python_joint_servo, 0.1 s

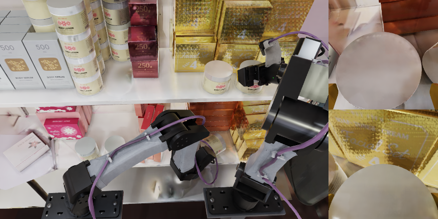R joints -31 81 47 -8 -44 -31, 367 -307 69, 82 31 -47, 35 -94 -1, 92. L joints -62 170 76 45 -47 -36, 316 -118 -325, 86 -5 -51, -10 -99 -6, 92. Camera -245 8 567, 67 -2 -75, -4 -100 0
right.servo_j([-0.549, 1.405, 0.828, -0.143, -0.768, -0.537])
right.gripper.move(0.092)
left.servo_j([-1.086, 2.971, 1.334, 0.779, -0.818, -0.628])
left.gripper.move(0.092)

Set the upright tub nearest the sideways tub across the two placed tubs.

right.servo_j([-0.568, 1.335, 0.820, -0.200, -0.730, -0.436])
right.gripper.move(0.093)
left.servo_j([-1.060, 3.032, 1.410, 0.785, -0.818, -0.626])
left.gripper.move(0.093)
